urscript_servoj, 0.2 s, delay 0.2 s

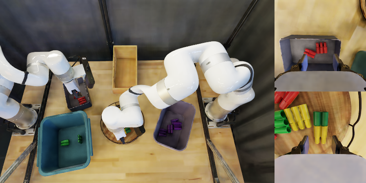R joints 193 -30 -183 74 1 44 167, -112 10 52, -1 1 -100, -91 -41 0, 50. L joints -8 -22 27 26 12 45 -9, 110 231 123, 0 0 -100, -94 -34 0, 59. Camera -320 -88 991, 43 0 -90, -4 -100 -1
servoj([3.3755, -0.5220, -3.1873, 1.2902, 0.0137, 0.7608, 2.9180]) # right
rq_move(112) # right
servoj([-0.1331, -0.3796, 0.4742, 0.4545, 0.2094, 0.7797, -0.1630]) # left
rq_move(85) # left

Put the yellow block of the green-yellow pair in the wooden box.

servoj([3.3759, -0.5403, -3.1879, 1.2881, 0.0151, 0.7452, 2.9164]) # right
rq_move(115) # right
rq_move(83) # left
